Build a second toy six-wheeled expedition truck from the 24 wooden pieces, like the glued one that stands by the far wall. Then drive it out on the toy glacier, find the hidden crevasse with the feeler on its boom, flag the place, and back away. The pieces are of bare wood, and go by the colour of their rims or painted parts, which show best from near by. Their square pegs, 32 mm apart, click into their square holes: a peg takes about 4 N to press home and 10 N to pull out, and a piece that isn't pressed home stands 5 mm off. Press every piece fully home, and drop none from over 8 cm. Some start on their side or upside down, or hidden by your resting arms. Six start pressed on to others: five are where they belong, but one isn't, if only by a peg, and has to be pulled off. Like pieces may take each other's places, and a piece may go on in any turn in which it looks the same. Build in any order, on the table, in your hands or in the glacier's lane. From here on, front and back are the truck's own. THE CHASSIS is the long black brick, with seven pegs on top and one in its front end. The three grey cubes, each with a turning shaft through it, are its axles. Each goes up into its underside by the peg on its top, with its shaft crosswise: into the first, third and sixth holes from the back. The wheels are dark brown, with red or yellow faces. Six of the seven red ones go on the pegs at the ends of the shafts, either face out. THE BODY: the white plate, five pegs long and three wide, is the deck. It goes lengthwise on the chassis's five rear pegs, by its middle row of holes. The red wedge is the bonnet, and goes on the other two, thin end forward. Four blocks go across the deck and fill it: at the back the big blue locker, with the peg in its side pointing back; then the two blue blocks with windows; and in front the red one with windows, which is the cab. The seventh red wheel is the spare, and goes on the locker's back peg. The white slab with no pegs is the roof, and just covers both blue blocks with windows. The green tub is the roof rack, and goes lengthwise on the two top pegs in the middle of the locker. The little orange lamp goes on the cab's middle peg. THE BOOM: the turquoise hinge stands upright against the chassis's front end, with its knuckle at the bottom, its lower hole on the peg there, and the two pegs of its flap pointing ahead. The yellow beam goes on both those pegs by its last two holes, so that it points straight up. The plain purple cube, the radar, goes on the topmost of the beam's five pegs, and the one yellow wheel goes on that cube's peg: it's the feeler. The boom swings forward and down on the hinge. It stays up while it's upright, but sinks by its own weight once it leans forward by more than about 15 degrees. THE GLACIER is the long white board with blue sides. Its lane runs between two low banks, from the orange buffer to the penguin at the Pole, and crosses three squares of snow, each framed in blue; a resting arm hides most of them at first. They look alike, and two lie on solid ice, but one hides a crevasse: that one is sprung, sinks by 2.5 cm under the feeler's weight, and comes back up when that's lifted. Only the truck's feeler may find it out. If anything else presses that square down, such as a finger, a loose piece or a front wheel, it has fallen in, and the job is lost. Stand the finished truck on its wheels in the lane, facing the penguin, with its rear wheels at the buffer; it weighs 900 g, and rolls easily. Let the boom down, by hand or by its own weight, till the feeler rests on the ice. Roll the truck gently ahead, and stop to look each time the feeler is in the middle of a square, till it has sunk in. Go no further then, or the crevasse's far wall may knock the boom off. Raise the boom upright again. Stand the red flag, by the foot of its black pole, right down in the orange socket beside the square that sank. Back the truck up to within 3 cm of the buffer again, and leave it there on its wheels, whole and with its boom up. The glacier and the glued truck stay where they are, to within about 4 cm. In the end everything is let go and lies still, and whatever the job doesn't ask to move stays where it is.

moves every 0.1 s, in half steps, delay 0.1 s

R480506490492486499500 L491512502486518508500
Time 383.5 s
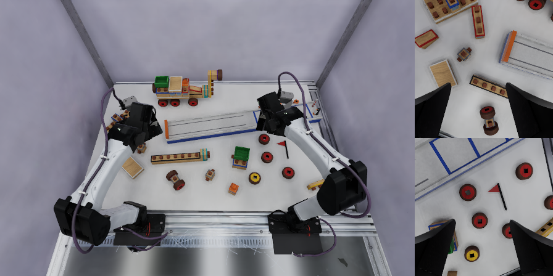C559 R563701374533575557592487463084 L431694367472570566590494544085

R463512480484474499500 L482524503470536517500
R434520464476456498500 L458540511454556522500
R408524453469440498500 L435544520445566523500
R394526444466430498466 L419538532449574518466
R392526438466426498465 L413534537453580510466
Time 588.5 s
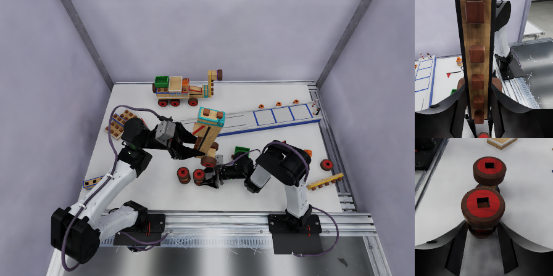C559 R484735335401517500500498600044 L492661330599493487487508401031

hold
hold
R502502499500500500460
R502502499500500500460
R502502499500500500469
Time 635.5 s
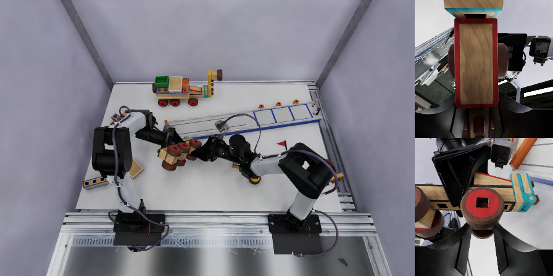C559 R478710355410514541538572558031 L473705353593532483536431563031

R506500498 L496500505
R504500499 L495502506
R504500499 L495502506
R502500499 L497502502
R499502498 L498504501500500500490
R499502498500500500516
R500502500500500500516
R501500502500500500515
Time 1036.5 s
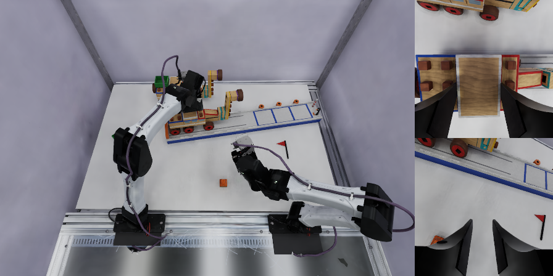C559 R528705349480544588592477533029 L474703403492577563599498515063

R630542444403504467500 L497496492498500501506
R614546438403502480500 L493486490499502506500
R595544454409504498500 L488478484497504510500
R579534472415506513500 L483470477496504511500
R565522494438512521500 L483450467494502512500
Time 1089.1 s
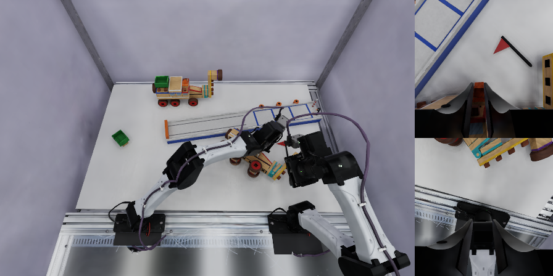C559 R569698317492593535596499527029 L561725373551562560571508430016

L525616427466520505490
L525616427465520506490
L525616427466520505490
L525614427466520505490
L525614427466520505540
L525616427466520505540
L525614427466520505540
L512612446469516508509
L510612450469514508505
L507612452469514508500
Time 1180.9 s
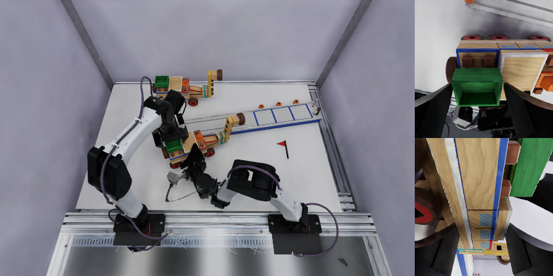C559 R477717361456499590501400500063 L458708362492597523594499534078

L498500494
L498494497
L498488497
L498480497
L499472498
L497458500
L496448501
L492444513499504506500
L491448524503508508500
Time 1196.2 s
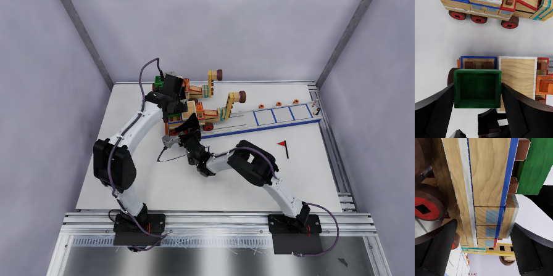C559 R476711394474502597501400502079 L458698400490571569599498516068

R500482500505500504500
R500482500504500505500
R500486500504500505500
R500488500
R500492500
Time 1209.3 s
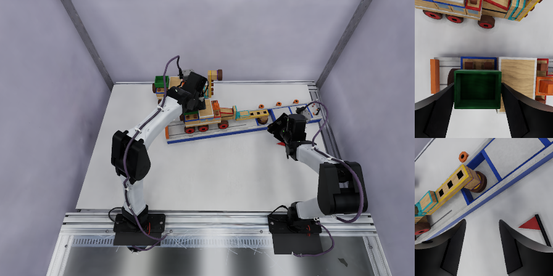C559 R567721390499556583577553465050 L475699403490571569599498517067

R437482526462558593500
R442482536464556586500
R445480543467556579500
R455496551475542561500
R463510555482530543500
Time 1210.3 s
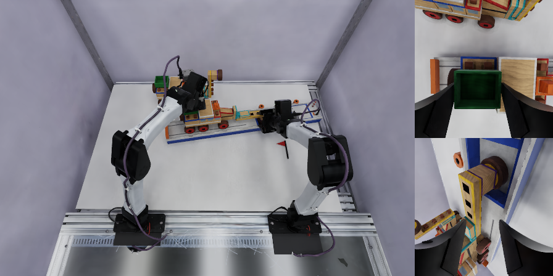C559 R554725403491572568512569429050 L475699403490571569599498517067

R490478517
R491482514
R491482514
R493486510
R496496505
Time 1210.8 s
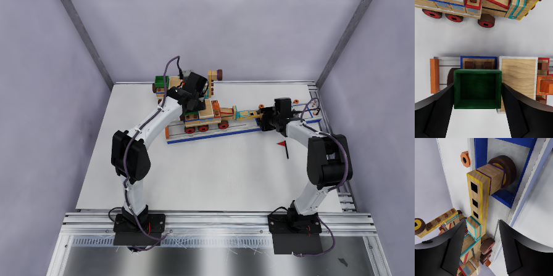C559 R553722406491570571512571431050 L475699403490572569599498517067

R500508497
R502512496
R502508496
R502504496
hold
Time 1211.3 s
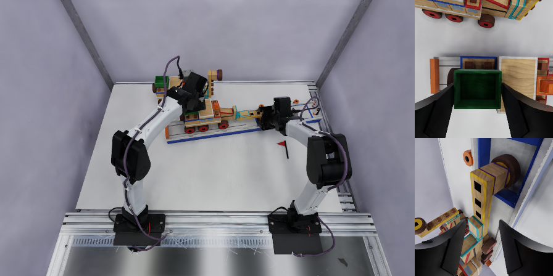C559 R553722406490571570512571430050 L475699403490571569599498517067

hold
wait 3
R494502512503500500500
R487506522502500503500
R487514530
R488520531
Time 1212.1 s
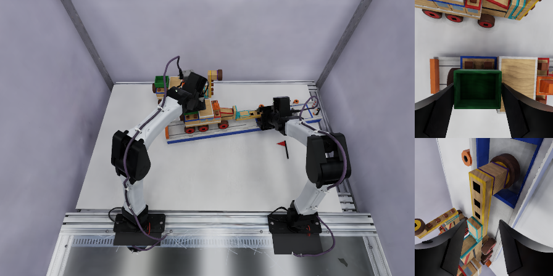C559 R552723407490571569512570430050 L475699403490571569599498517067

R495514524
R495508524506500501500
R495502524508500501500
R496500528508500501500
R497502522507500502500
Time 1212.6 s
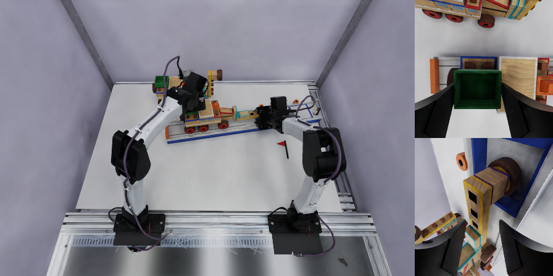C559 R551727410490572568512569429050 L475699403490571569599498517067

R497504522506500501500
R495504521506500501500
R497504522506500501500
R496502518506500501500
R498498514506500501500
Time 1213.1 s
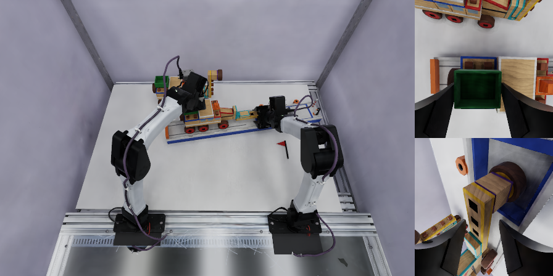C559 R551730412490572569512569429050 L475699403490571570599498517067

R498494511506500501500
R498494511506500501500
R498494511506500501500
R497496510506500501500
R499496508
R499496506
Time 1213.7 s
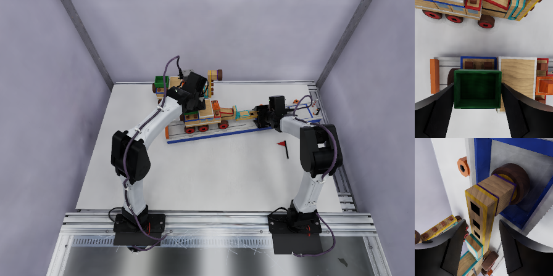C559 R551729413490571570511570430050 L475699403490571570599498517067

hold
hold
hold
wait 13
R500502497500500500494
R500502497500500500494
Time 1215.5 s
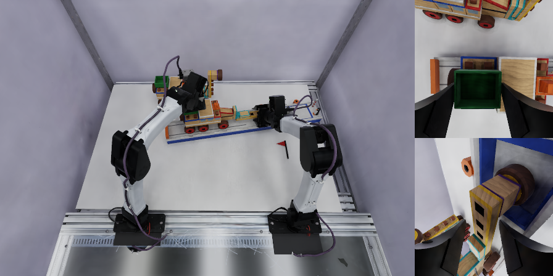C559 R551729414490570571511571431050 L475699403490571570599498517067

R500502497500500500495
hold
hold
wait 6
R500502497498494494495
R502500496497490490495
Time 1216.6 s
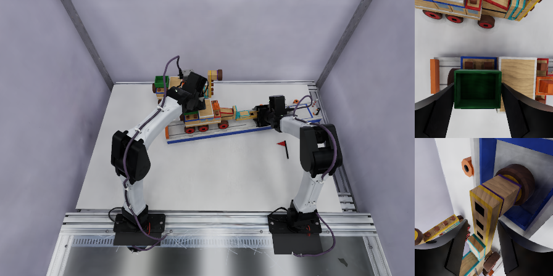C559 R551729414490570571511572431044 L475699403490571570599498517067

R501494502500488487500
R501488504501486484500
R502478509506486485500
R501470514511484484500
R501462514516484485500
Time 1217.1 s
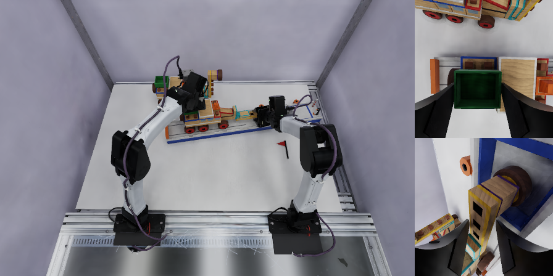C559 R551730413490571570519571432040 L475699403490571570599498517067

R500454517522484486500
R501450514525486487500
R501448512526486488500
R502444509530486487500
R501436512535486487500
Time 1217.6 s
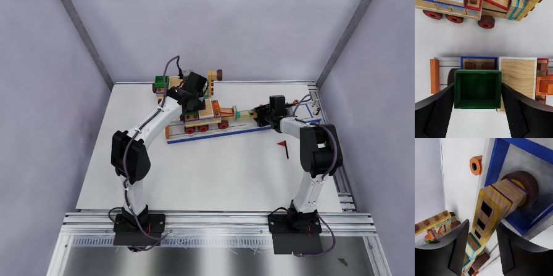C559 R551728414489567574528573438040 L475699403490571570599498517067

R500420513546482481500
R499406516555480477500
R496394515566478468500
R494382515574478462500
R490392507572478456500
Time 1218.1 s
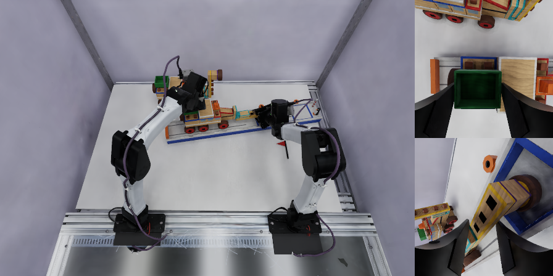C559 R551725412488555583543578454040 L475699403490571570599498517067

R490400503567478453500
R486406501551476445500
R484410502536476438500
R478404504530476433500
R479408505526478431500
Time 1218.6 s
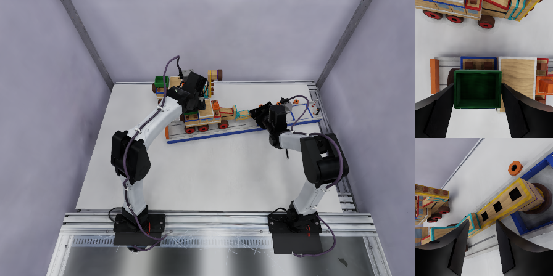C559 R547719409487539591569569481040 L475699403490571570599498517067

R476416508520480430500
R475422506519482431500
R472430503517484435500
R474434502516484441500
R478440504516486448500
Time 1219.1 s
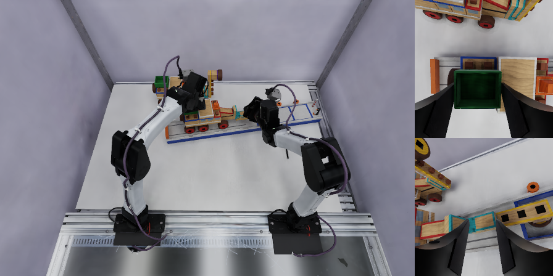C559 R539710409486534593592540499040 L475699403490571570599498517067

R481442504515488454500
R482444503515490456500
R481442504515490459500
R476442505513492468500
R475444506514492475500
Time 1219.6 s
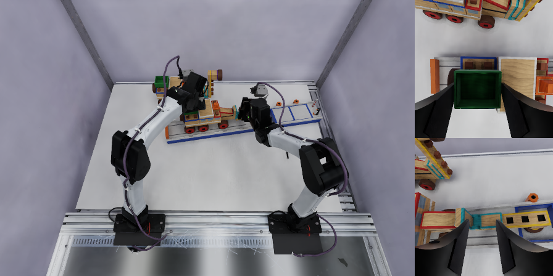C559 R533707408485534593598515510040 L475699403490571570599498517067

R486452508513496483500
R496460508510498490500
R504462512508500494500
R504462512508502497500
R504464512506502498500
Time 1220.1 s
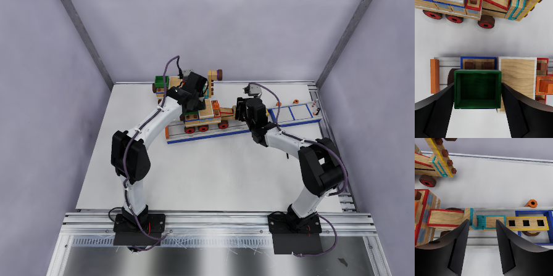C559 R530705407485533593599506514040 L475699403490571570599498517067

R504462512507502500500
R503466510507500500500
R504476505
R504486502
R503490500
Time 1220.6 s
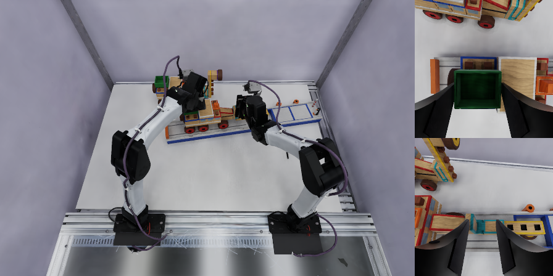C559 R530702408485531594599505514040 L475699403490571570599498517067

R503490500
R500492500
R500496500
hold
hold
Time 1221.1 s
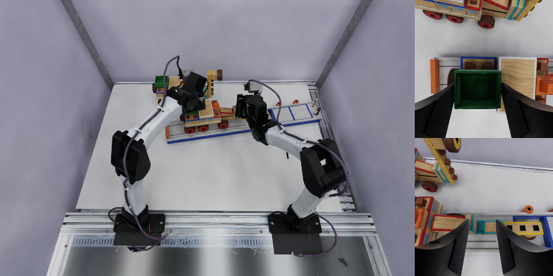C559 R530700408485530594599505514040 L475699403490571570599498517067

hold
R496504495492506523500
R492506489486514545500
R494510482479522573505
R499510478476528592505
R513520478473530602500
R525538474469532605500
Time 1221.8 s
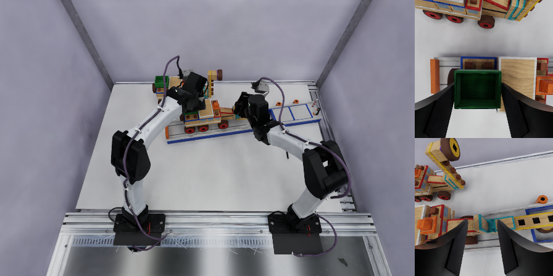C559 R530698407486531594594535503044 L475699403490571570599498517067

R536562471466530602500
R537568473466530602500
R541568475469528600500
R543560478474530599500
R550558480477530594500
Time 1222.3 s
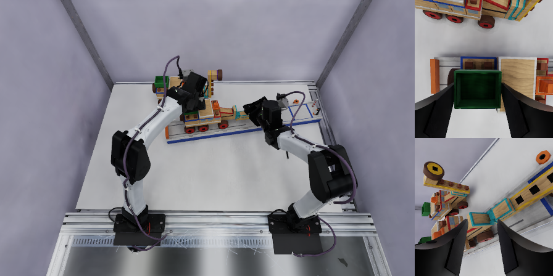C559 R540706404487539591558577475045 L475699403490571570599498517067

R553560481481530589500
R547566490485524574500
R543574501486520558500
R521578515486512535500
R505586521484504519500
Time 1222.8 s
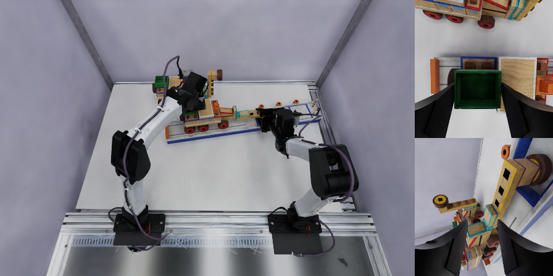C559 R552714404489541591515591461045 L475699403490571570599498517067

R494568512487500510500
R493542508492498506500
R494516505
R494506505
R494512502
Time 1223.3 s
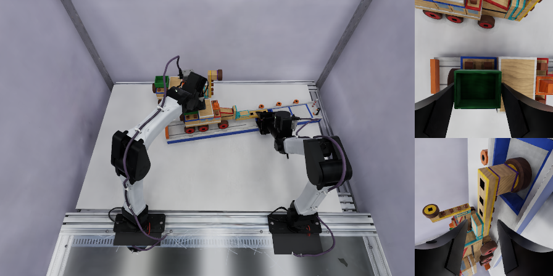C559 R552722406489546588510589455045 L475699403490571570599498517067

R493514500
R496514501
R497516500
R499510498
R499504498
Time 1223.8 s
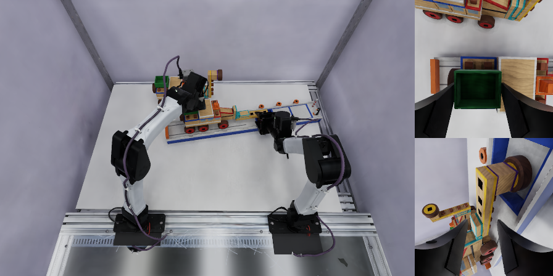C559 R552723406487546588509589455045 L475699403490571570599498517067

hold
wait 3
R498506511503500500500
R492508523
R491512532
R491508534503498500500
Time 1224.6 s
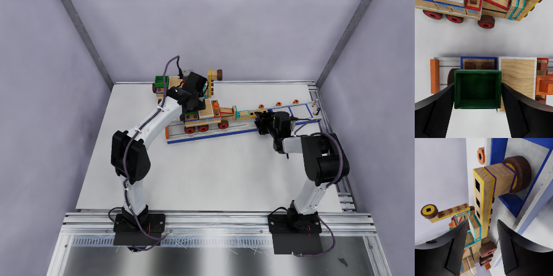C559 R551725407487546588509589455045 L475699403490571570599498517067

R495496526
R495496524
R494498519
R494502522
R495502516
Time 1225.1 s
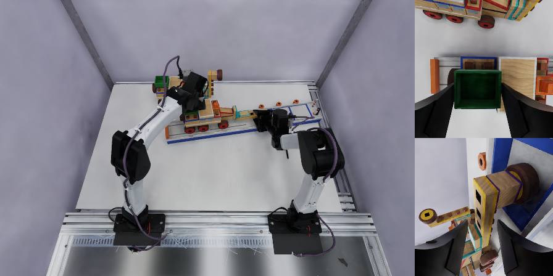C559 R551727412487545588509589456045 L475699403490571570599498517067

R495502516
R495502516
R494500519
R495500514
R496498508
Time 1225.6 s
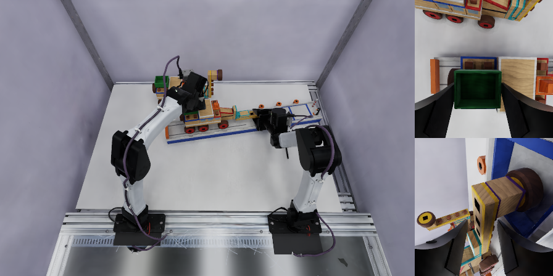C559 R550728414487545588508589455045 L475699403490571570599498517067

R495496504
R495496504
R495496504
R498496504
R498496504
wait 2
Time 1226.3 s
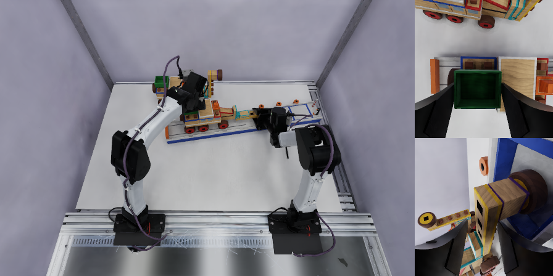C559 R550728415487545588508589456045 L475699403490571570599498517067

hold
R498492501500498497500
R497486502501496494500
R498480504502494489500
R498476504505492484500
R500470503507490480500
R500464503509490478500
R500458503511490477500
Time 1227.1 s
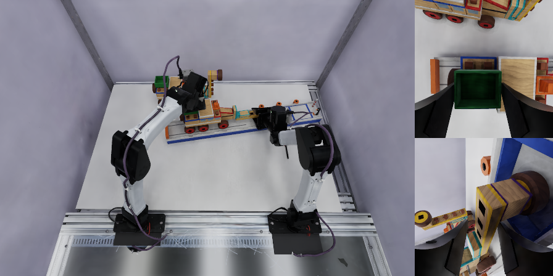C559 R550728416486546588516588456045 L475699403490571570599498517067

R500452503512490476500
R501446502514490475500
R501440502515490474500
R498436501517490475500
R498434501517490475500
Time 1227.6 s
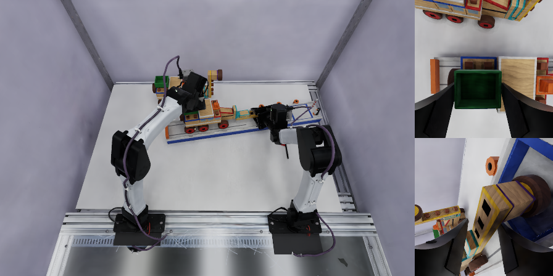C559 R550727415485547587529586458045 L475699403490571570599498517067

R497434502517490475500
R494434502517490475500
R494436502518490477500
R492436503517492480500
R492440503516494485500
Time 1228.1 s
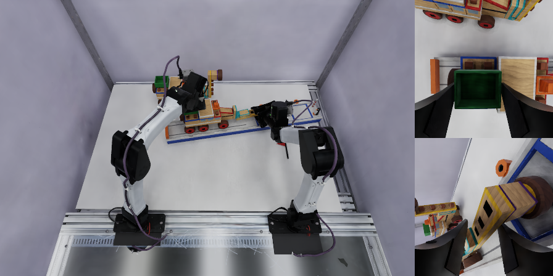C559 R550724415485547587543583463045 L475699403490571570599498517067

R492442503514496489500
R494444505515498494500
R494444505514500495500
R495444504513500498500
R495444504513500498500
